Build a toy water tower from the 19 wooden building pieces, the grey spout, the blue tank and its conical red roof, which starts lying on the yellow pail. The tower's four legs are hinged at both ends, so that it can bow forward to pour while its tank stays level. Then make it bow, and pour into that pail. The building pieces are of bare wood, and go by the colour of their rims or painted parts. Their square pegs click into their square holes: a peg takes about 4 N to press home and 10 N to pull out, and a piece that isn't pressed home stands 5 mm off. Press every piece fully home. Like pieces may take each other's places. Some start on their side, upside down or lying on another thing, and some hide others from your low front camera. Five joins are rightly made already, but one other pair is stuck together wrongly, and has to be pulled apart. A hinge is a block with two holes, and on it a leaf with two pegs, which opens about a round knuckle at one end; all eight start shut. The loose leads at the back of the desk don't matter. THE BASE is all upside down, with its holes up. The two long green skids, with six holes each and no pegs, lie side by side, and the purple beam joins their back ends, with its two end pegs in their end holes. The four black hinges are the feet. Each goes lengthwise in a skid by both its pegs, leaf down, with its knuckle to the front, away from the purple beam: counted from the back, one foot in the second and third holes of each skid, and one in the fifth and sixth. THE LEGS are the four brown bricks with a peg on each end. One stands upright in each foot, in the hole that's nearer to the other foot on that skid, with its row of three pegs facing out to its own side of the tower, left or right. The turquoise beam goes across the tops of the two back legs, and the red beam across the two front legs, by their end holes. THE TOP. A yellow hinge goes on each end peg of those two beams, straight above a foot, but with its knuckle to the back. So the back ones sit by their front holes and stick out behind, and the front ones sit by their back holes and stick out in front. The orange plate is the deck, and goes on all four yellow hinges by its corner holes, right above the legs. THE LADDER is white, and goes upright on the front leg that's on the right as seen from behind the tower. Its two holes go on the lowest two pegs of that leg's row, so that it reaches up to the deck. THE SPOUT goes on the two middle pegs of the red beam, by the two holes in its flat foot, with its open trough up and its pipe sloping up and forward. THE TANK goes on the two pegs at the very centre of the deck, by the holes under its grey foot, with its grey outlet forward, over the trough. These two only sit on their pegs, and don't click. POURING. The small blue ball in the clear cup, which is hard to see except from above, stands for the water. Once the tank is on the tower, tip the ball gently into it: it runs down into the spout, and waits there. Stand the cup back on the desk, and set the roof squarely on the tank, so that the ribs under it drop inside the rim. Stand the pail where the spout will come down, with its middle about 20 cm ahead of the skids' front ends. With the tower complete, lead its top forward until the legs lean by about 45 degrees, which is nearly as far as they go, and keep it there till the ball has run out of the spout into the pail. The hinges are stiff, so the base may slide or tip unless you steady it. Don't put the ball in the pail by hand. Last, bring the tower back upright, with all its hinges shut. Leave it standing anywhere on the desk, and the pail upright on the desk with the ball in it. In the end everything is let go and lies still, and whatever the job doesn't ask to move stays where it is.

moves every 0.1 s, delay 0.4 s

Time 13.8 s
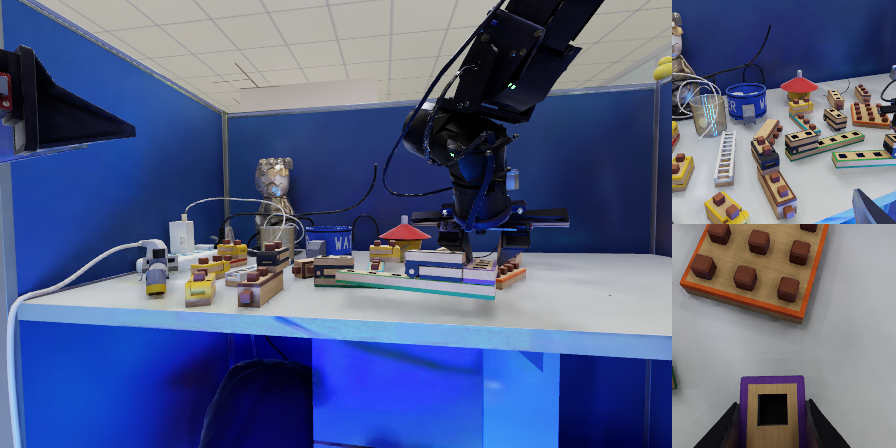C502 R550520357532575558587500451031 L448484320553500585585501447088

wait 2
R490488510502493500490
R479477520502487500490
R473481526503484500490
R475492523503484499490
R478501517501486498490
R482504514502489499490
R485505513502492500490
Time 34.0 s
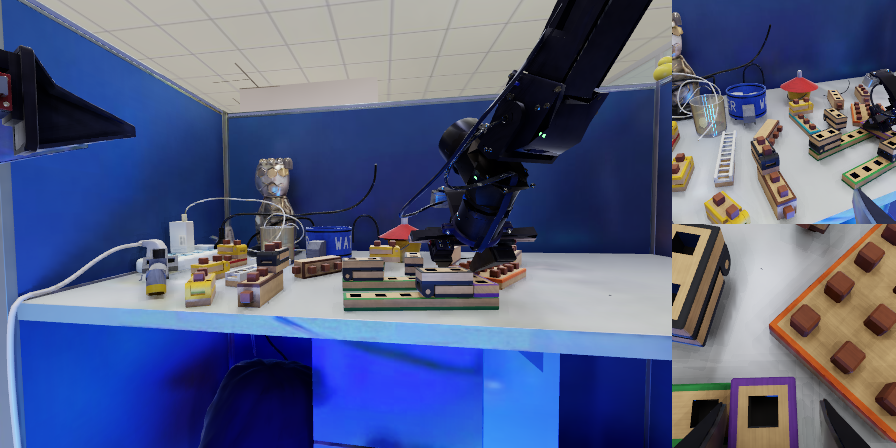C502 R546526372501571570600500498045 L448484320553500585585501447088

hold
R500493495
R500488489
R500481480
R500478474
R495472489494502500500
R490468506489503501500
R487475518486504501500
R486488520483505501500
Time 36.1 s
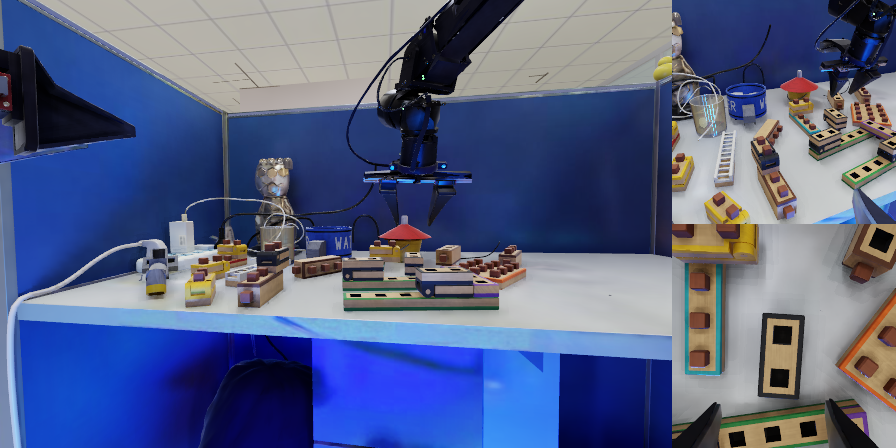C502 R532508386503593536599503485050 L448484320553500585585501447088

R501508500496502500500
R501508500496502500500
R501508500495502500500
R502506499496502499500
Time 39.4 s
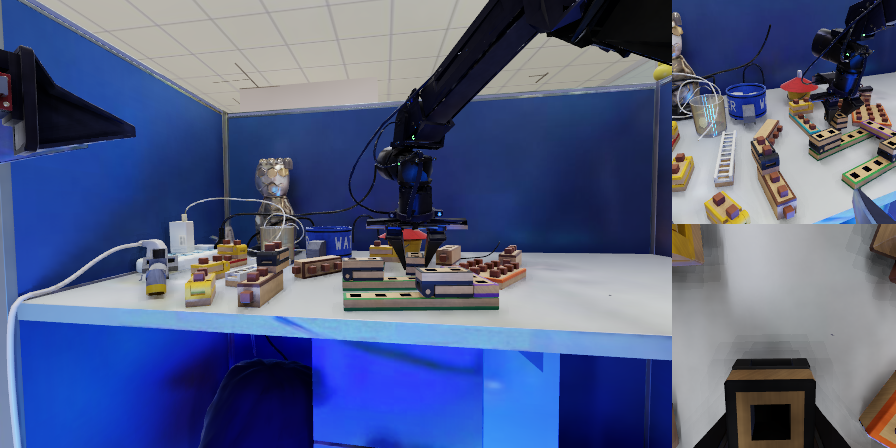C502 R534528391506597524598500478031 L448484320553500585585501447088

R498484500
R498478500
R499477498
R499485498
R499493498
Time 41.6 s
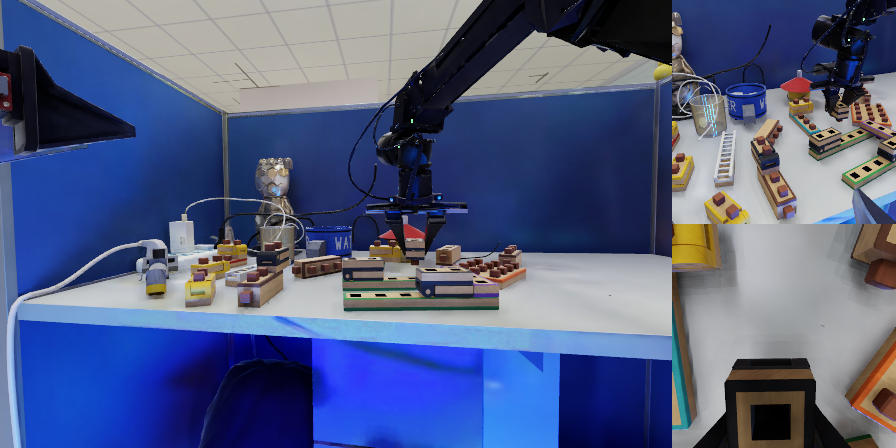C502 R534521391505597523598500478031 L448484320553500585585501447088

R498497500
R498497500
R499497500
R499497500
R499497501
R499497500
R499492497499492500490
R499487494498484499490
R498487493497479499490
R498489493498478499490
R499494492497477499490
R498496492497477499490
R498497491497477499490
R498497491498477500490
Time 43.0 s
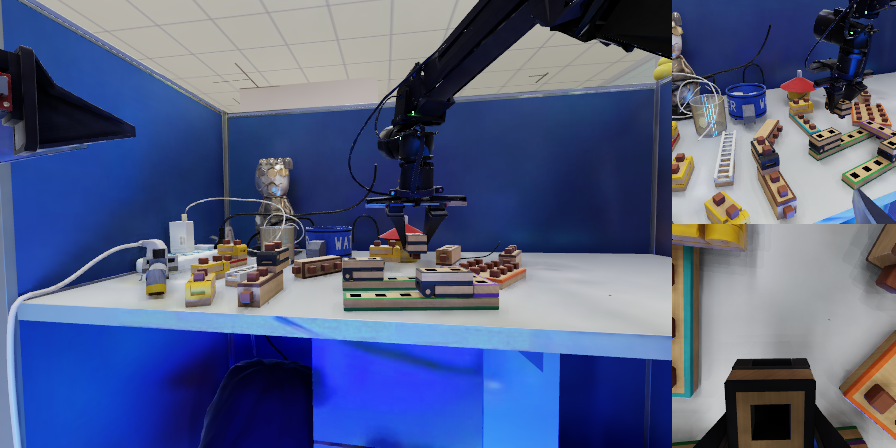C502 R534518388502598521600498499031 L448484320553500585585501447088

R498497491498476500490
R498497492498476501490
R497497492498477501490
R497498491499477501490
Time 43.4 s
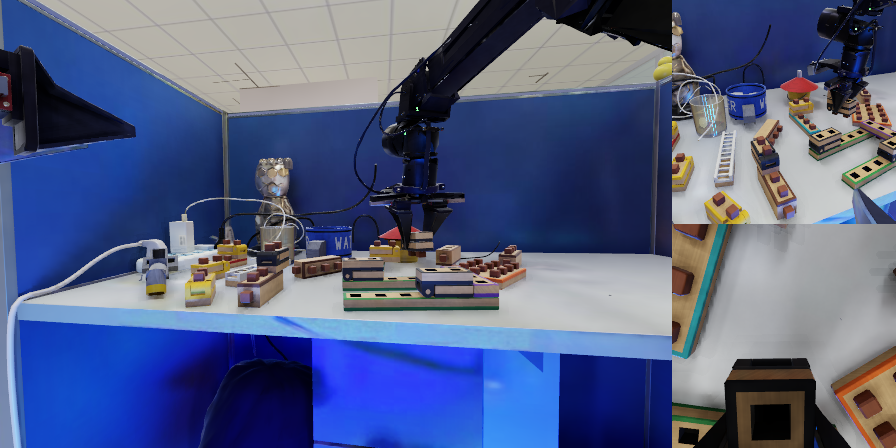C502 R533518385498599517596497526031 L448484320553500585585501447088

R497498491499477501490
R497497492500476502490
R497498492500476502490
R497498492500477502490
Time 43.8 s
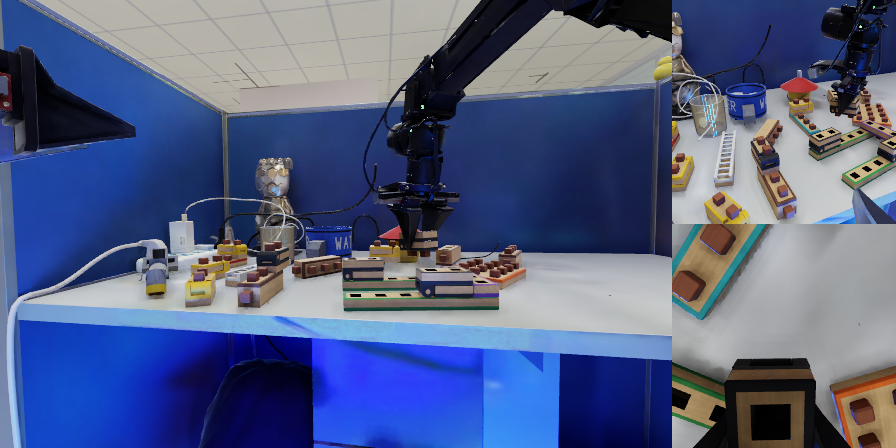C502 R533518383494599514587498549031 L448484320553500585585501447088

R496498492500477503490
R495498491500476503490
R496498490500476503490
R496499490500477503490
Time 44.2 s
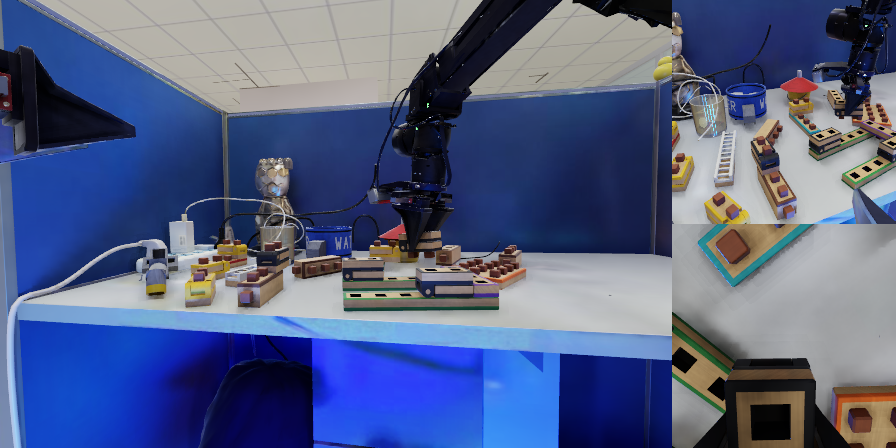C502 R533518380490599510570500571031 L448484320553500585585501447088

R496499490501477504490
R496500490501477504490
R495500491502477505490
R495500492502477505490
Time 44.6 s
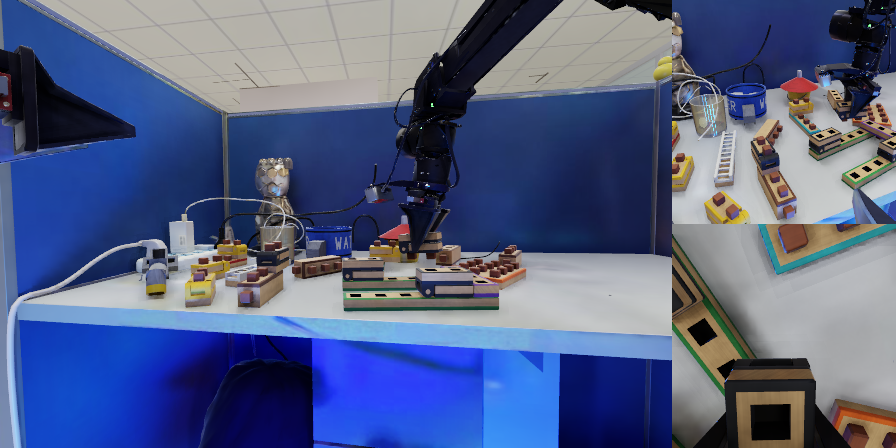C502 R533518377485599506545501589031 L448484320553500585585501447088

R496499495501484504490
R496501496501488503490
R496503495501489504490
R495505494501488504490
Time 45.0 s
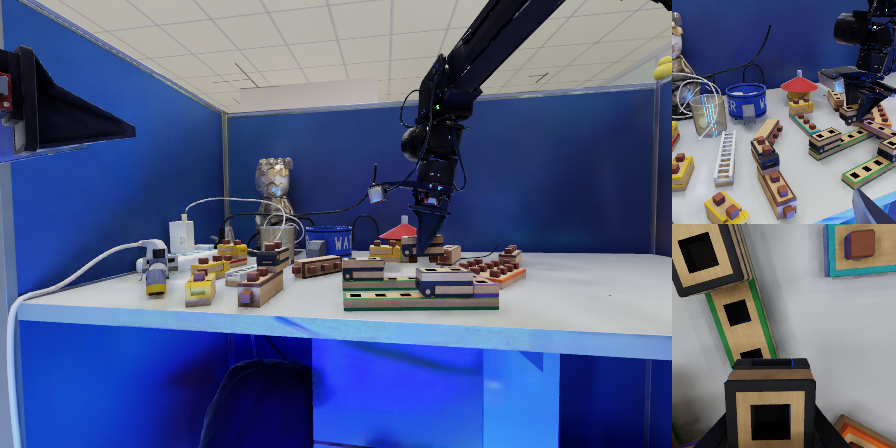C502 R532519374481598503523501597031 L448484320553500585585501447088

R496504496501489504490
R496501497501493503490
R496499498500496503490
R496498498500498503490
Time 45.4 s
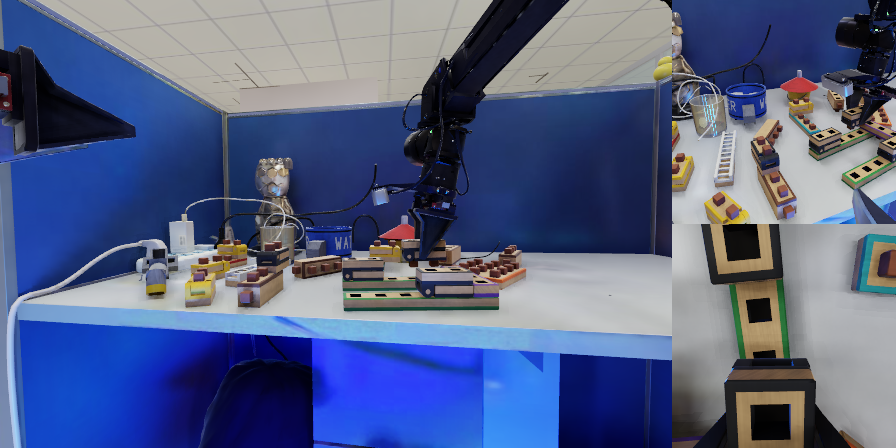C502 R532521372478598501506501600031 L448484320553500585585501447088

R496497498
R496497498
R497497498
R497497498
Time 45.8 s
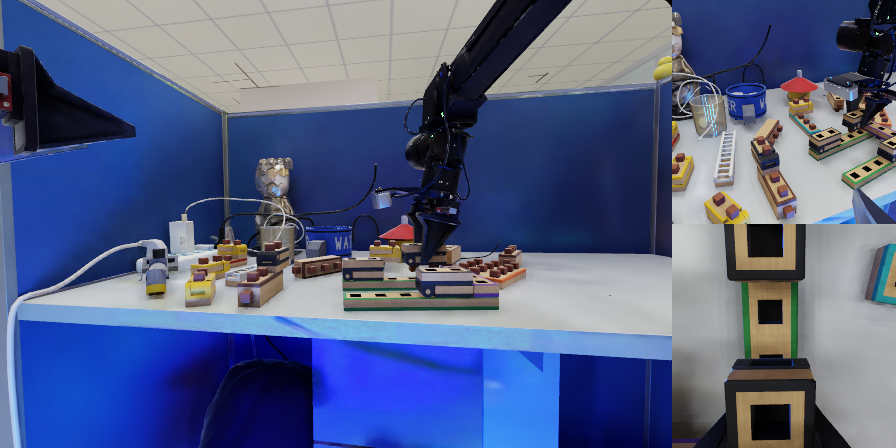C502 R532522372477597500500500600031 L448484320553500585585501447088

R497498498
R496498498
R496498498
R496497499
R496498498
R496498498
R496498498
R496498498
R496497498
R498498499
R499499499
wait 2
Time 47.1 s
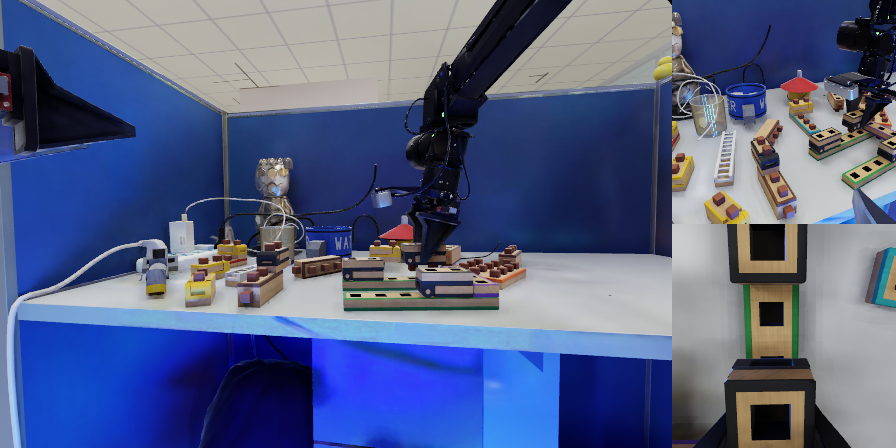C502 R532521372476597500499500600031 L448484320553500585585501447088

R499499500
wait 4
R500502500
R500505500
R501507499501501500490
R501508499
R501504501
R500501502
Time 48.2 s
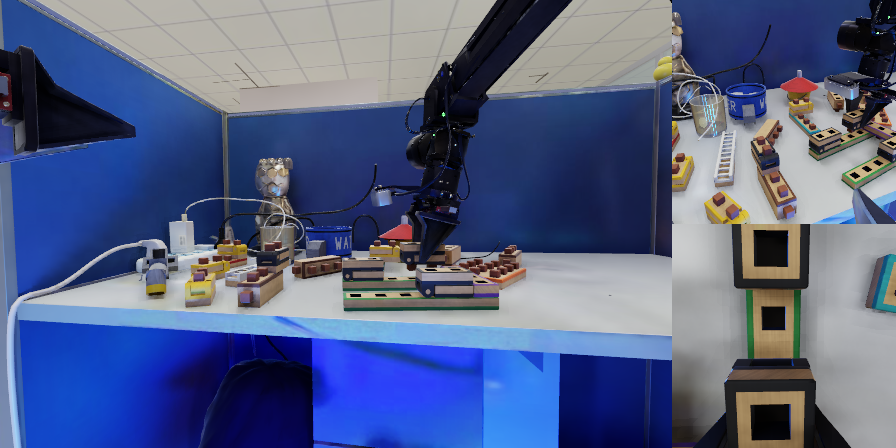C502 R531521372475597500499500600031 L448484320553500585585501447088

R501501500
hold
R501502500
R501503500
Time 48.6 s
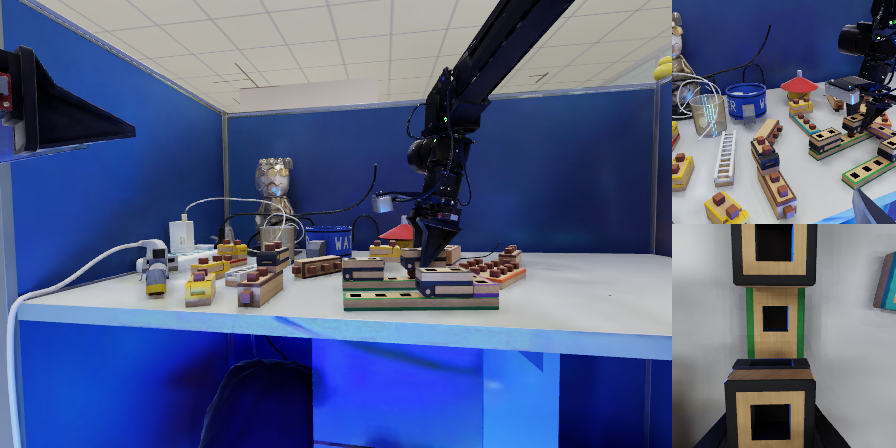C502 R532523371475597501499499600031 L448484320553500585585501447088

R501503500
R501503501
R501503501
R500504500
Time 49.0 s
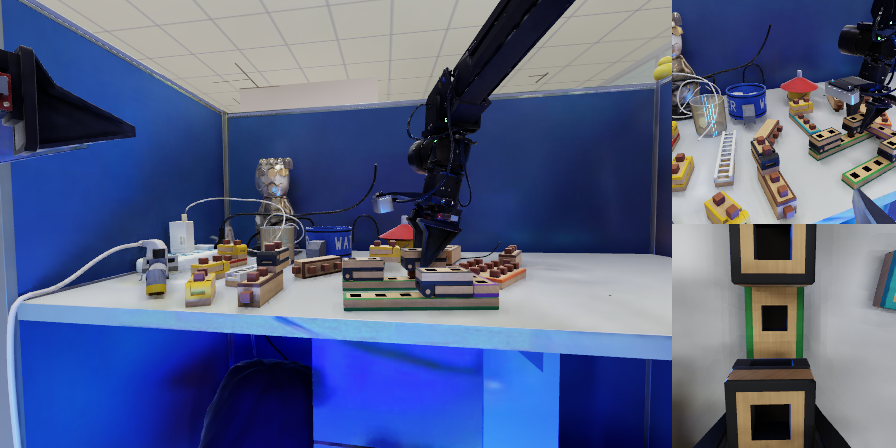C502 R532524371475597501499499600031 L448484320553500585585501447088

R500505500
R500505500
R500505500
R500504499
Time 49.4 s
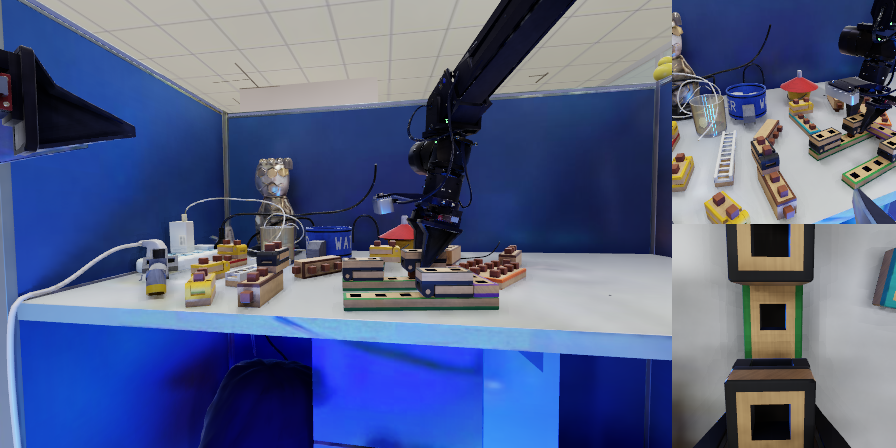C502 R532524372475597501499499600031 L448484320553500585585501447088

R501504499
R501504499
R500504499
R500504499
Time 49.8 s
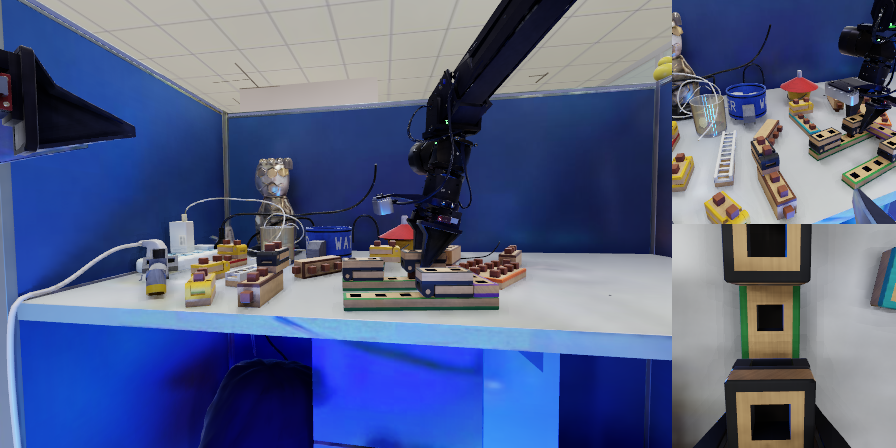C502 R532524372475597502499498600031 L448484320553500585585501447088

R500504499
R501504499
R501504499
R500504499
R500504499
R501504499
R501504499
R500504499
R500504499
R501504499
R501504499
R501504499
R500504499
R500504499
R500503499
R501504499
R501504499
R500504499
R500502499
R500501498
R500502497498501499490
R501503496
R502503497
R504503499
R502502500
R500502501
R499502500
R498501499
R500500498
R502500497
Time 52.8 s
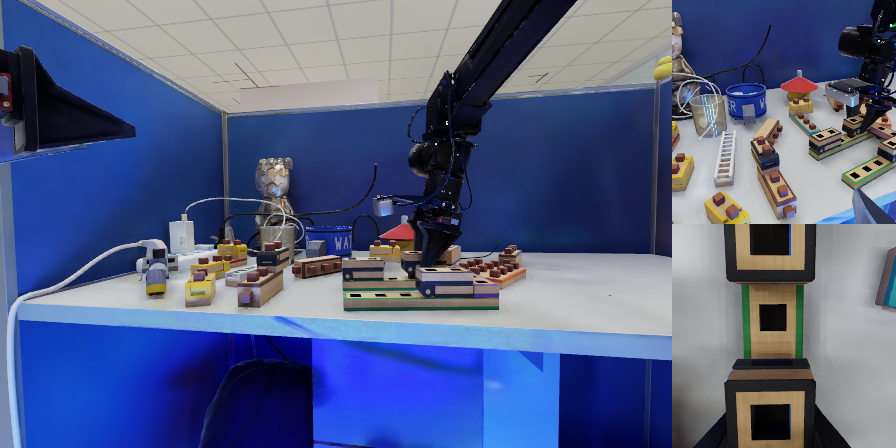C502 R532525372475597501500499600031 L448484320553500585585501447088

R502501499500497499490
R502500500500494499490
R502499500500501499490
R501501499499510499490
R501501499499506499490
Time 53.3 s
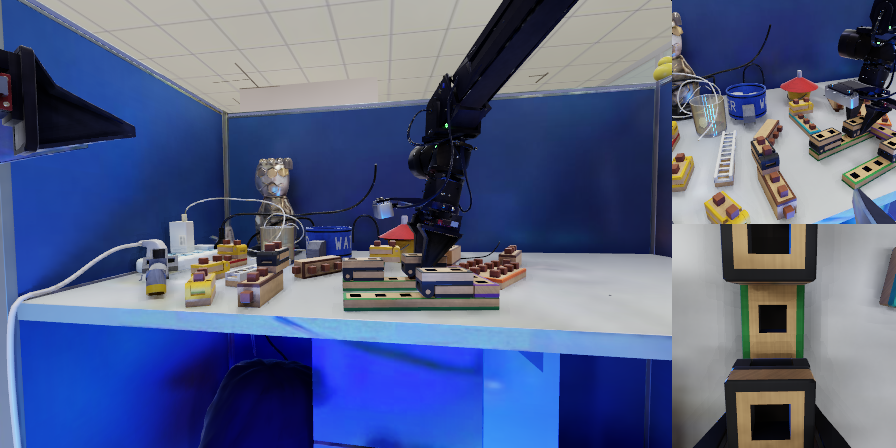C502 R532526371475597500500499600031 L448484320553500585585501447088

R502500500500500499490
R502500500
R501500501
hold
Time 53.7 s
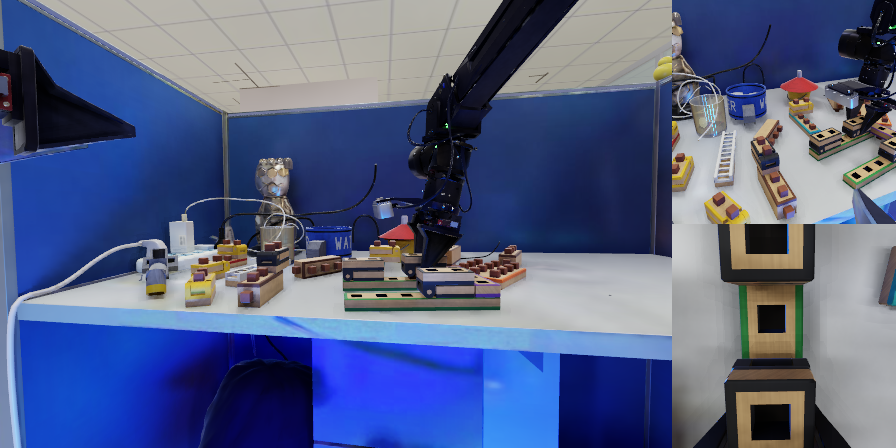C502 R532526371475597501502500600031 L448484320553500585585501447088

hold
hold
hold
hold
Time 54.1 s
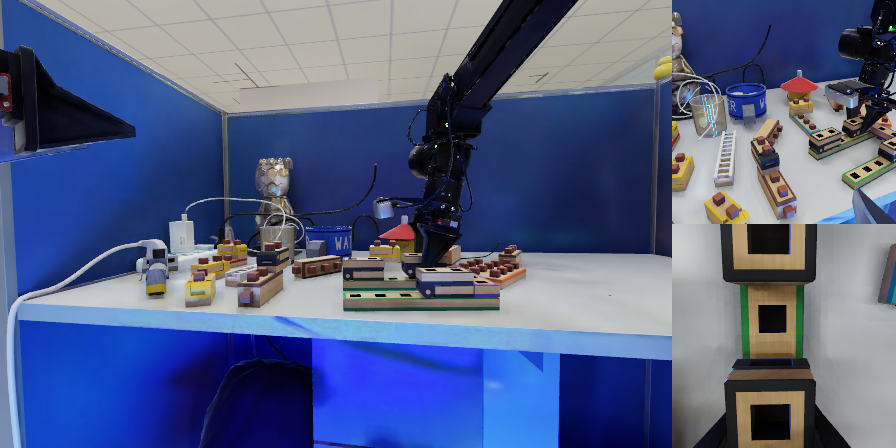C502 R532526371475597501501499600031 L448484320553500585585501447088

hold
R501501500
R500502500500500500490
R501505499
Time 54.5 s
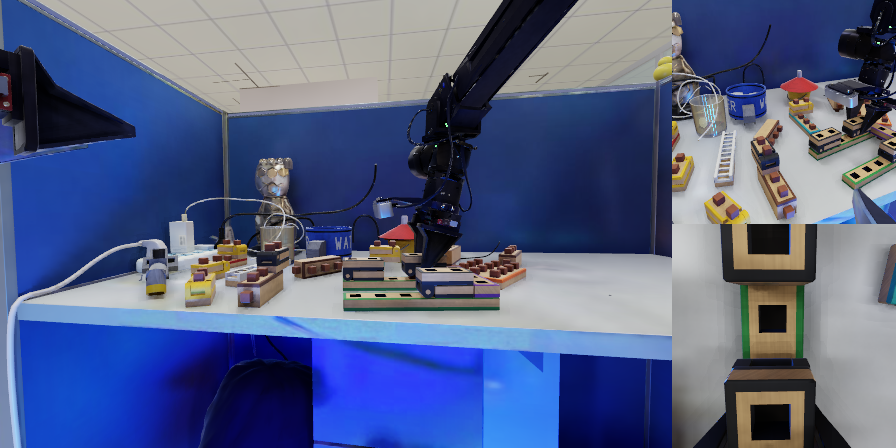C502 R532526371475597501501500600031 L448484320553500585585501447088

R502507497499500499490
R502510496498500499490
R503513494497500498490
R504514494496500498490
R504514494496500498490
R504517492496500497490
R505520491495500496490
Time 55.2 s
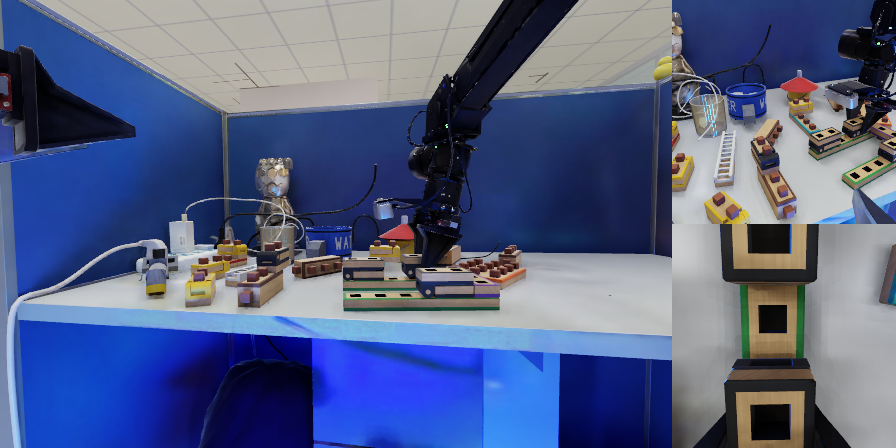C502 R532526371475597501501499600031 L448484320553500585585501447088

R507522489494500496490
R508524487493500495490
R508523488493500495490
R508523488493500495490
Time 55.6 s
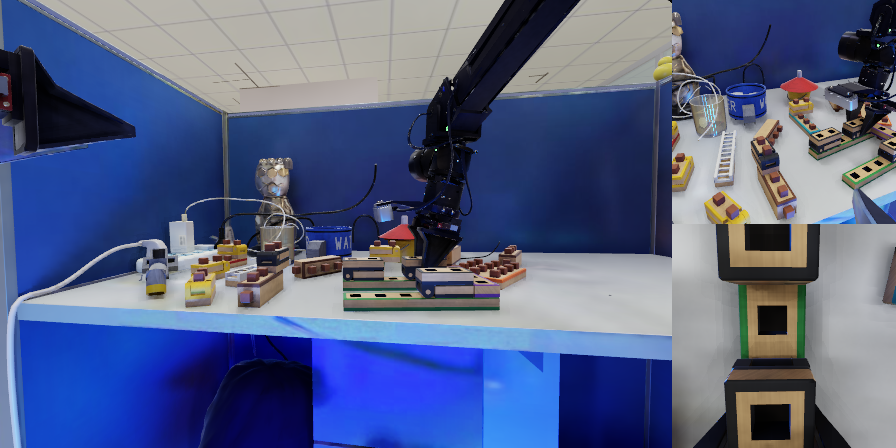C502 R532527371475597500501500600031 L448484320553500585585501447088

R506516492496500497490
R503509495498500498490
R501505498499500499490
R500501500500500500490
hold
R501503500
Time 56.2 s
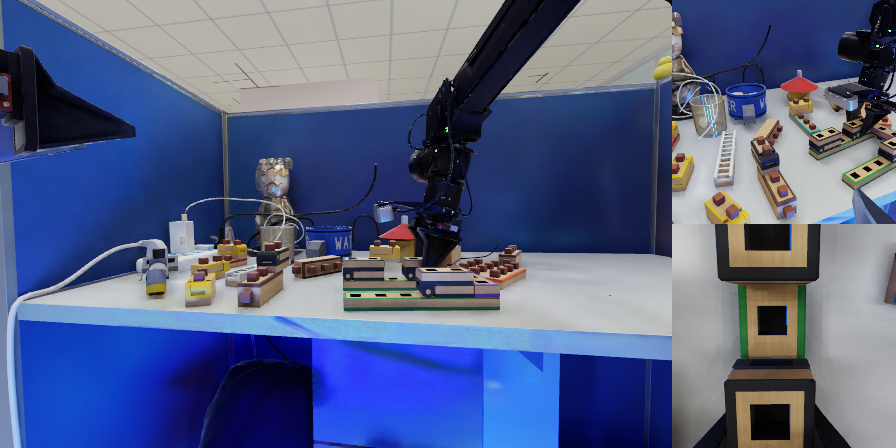C502 R532527371475597500501500600031 L448484320553500585585501447088

R501502500
R500502499
R500502499
R501503499
R501503499
R500502499
R500502499
R501502499
R501503499
R501503499
R500502499
R500502499
R501502499
R501503499
R500503499
R500502499
R501502499
R501503499
R500503499
R500502499
R501502499
R501503499
R501503499
R500502499500500500515
R500502499500500500515
R500502499500500500511
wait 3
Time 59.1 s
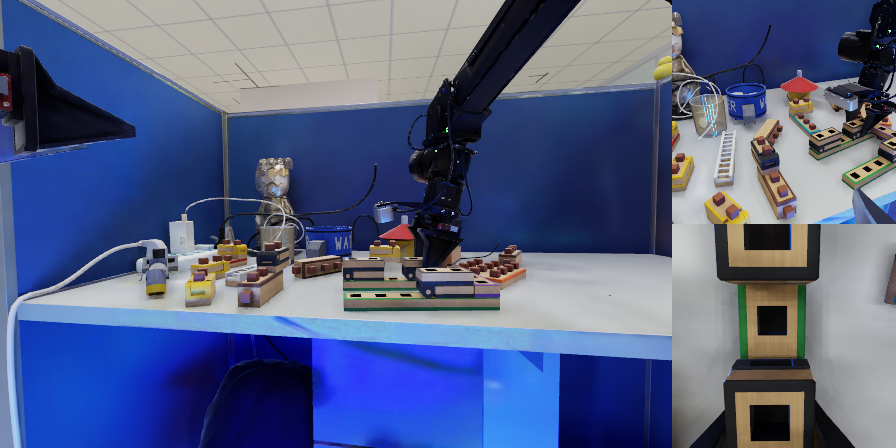C502 R532528371475597500501500600044 L448484320553500585585501447088

hold
hold
hold
hold
hold
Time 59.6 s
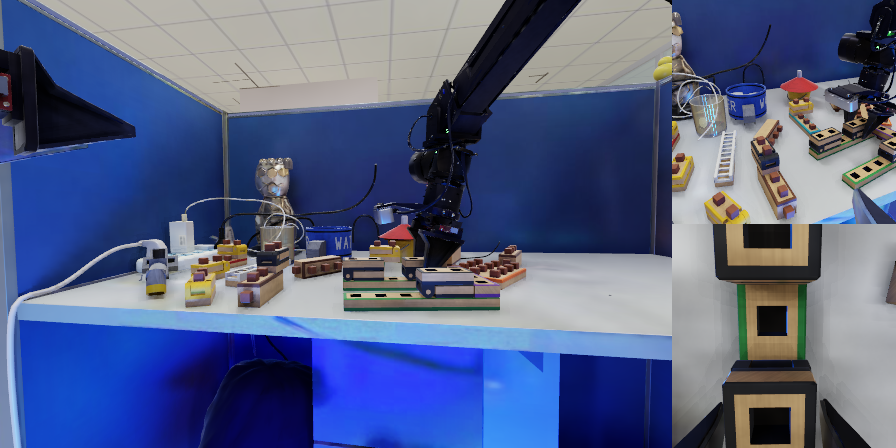C502 R532528371475597500501500600045 L448484320553500585585501447088

R503491500
R505482500
R507468499
R510458499
R510462501502507497500
R509470504503513495500
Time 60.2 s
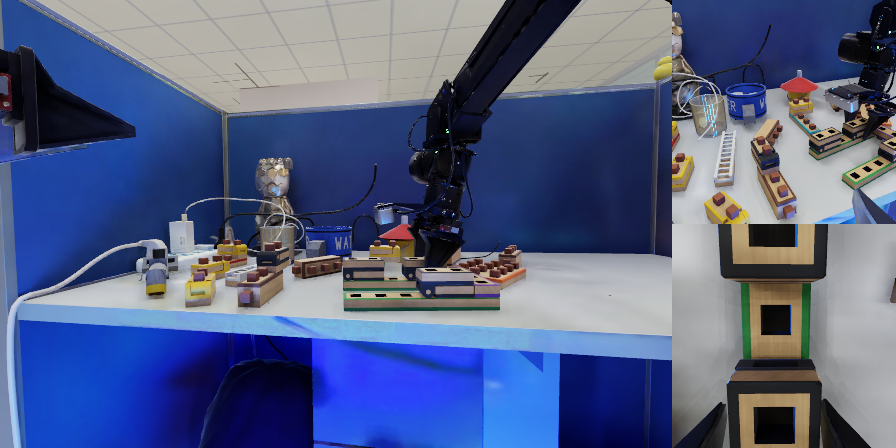C502 R532527371475597500501500600045 L448484320553500585585501447088

R509483509505518493500
R507492511506520494500
R507498515507520495500
R507499517507521495500
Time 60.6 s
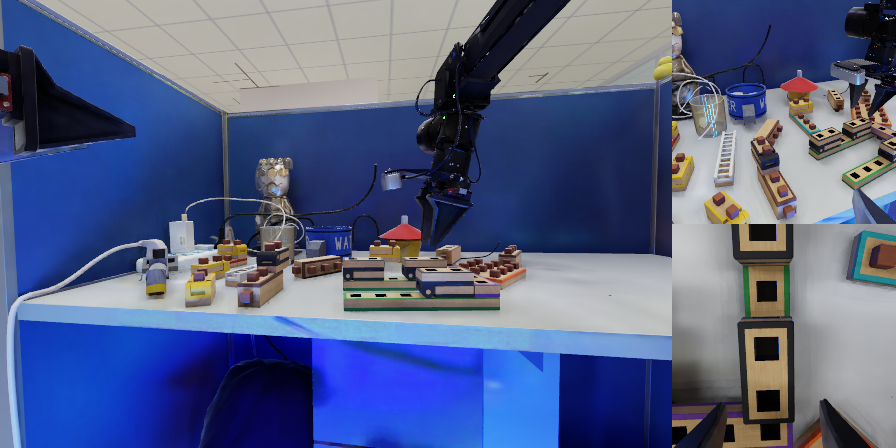C502 R537513373478597505508497600045 L448484320553500585585501447088

R507499517508521496500
R505500517509521497500
R505500517510521498500
R505499518511521498500
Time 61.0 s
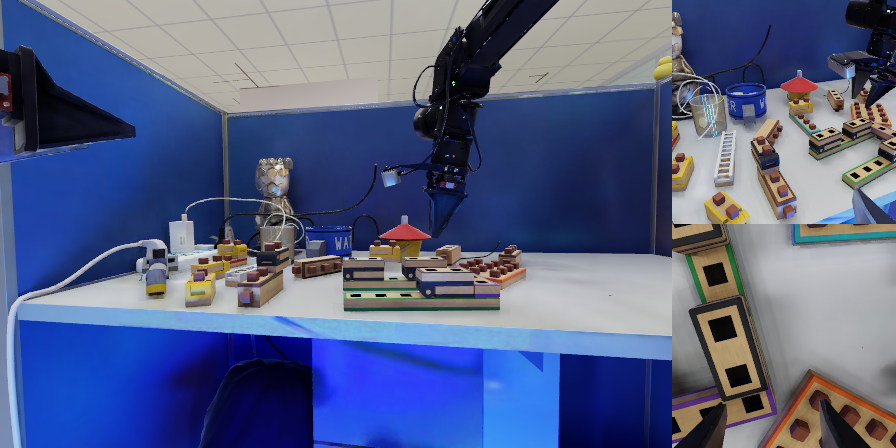C502 R539511377487598515527489596045 L448484320553500585585501447088

R505498518511520499500
R505498518511520500500
R505498517512520501505
R504497517512521501505
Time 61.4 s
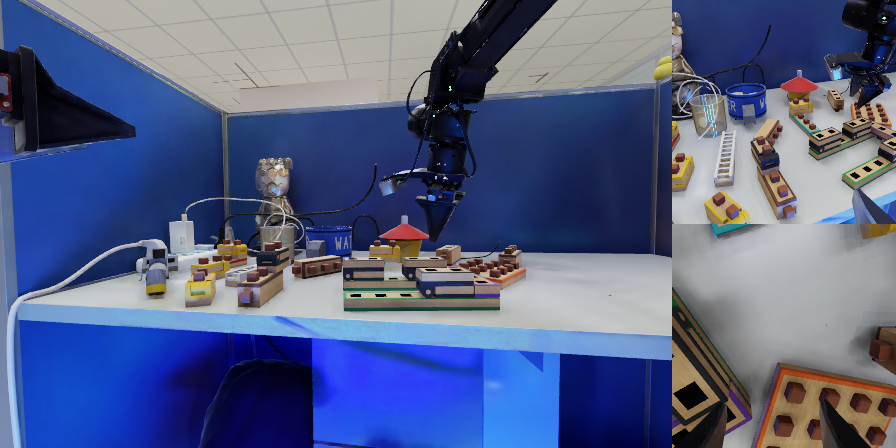C502 R542513382497597526549478584045 L448484320553500585585501447088

R504496517513520502500
R505497517513520503500
R506498516513520503500
R505496517514520503500
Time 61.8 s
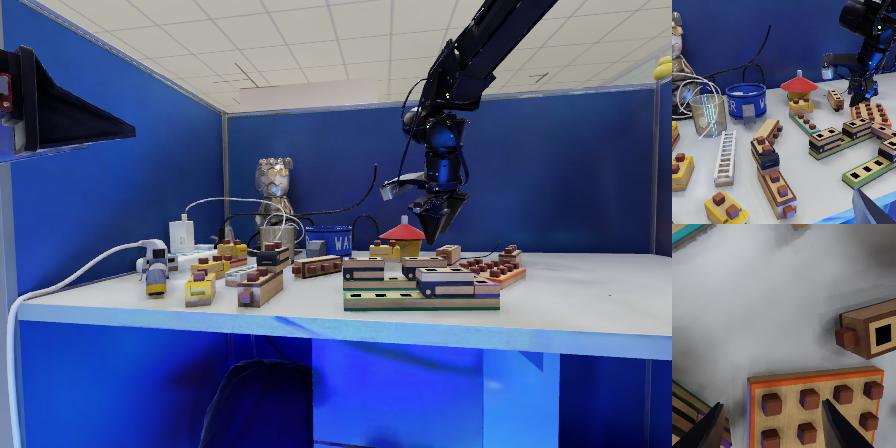C502 R544514388507592538569468565049 L448484320553500585585501447088

R504496516514519504500
R505496515515519504500
R506497514515519505500
R505497514515518505500
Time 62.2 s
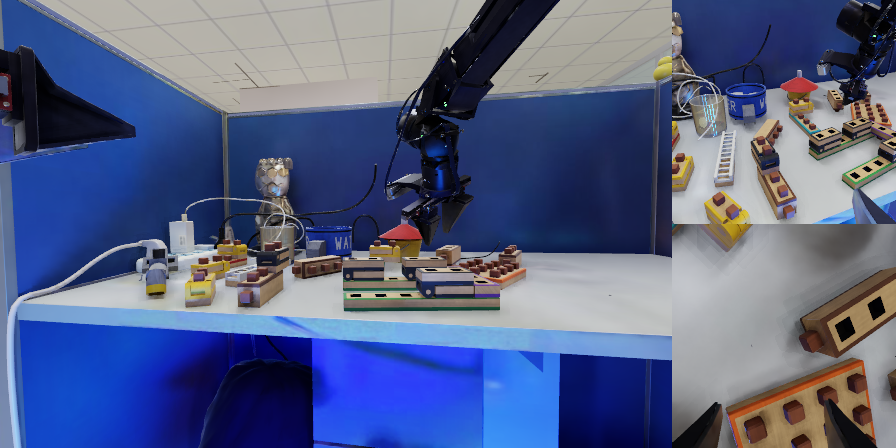C502 R545514392514587547581463545050 L448484320553500585585501447088

R505496514515518506500
R506496514515518506500
R506498513515518506500
R506499512515518506500
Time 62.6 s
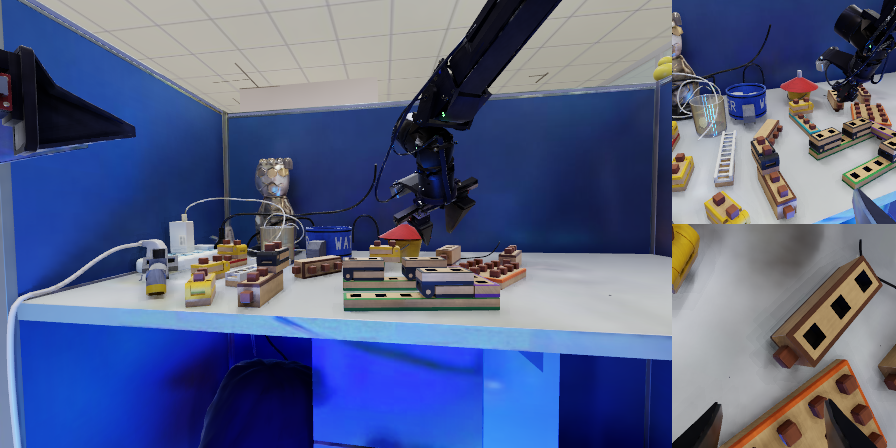C502 R547515397522580556590461520050 L448484320553500585585501447088

R506498511516517507500
R507498511516517507500
R507498511516517508500
R508498511516516508500
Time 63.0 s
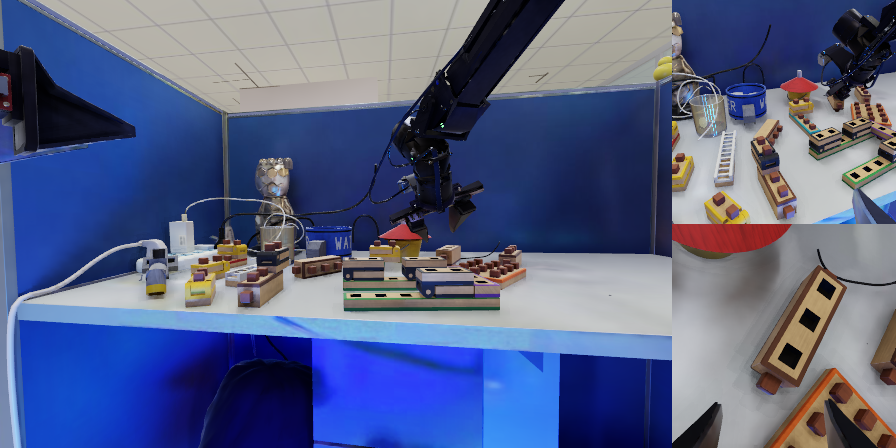C502 R549514401530571564594467492050 L448484320553500585585501447088

R509499511517516508500
R510500512517516508500
R510502512514513506500
R509502511510509504500
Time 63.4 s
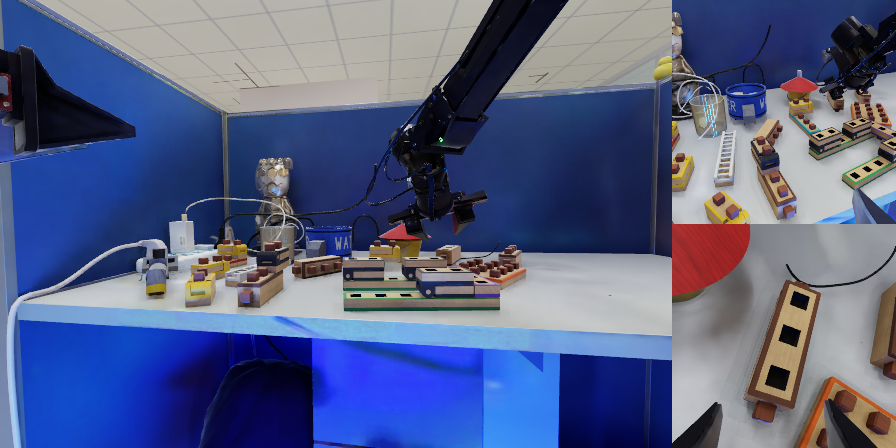C502 R552515404537562569593479469050 L448484320553500585585501447088

R507501509507506503500
R506500508506505503500
R507499509507505502500
R507499509507505502500
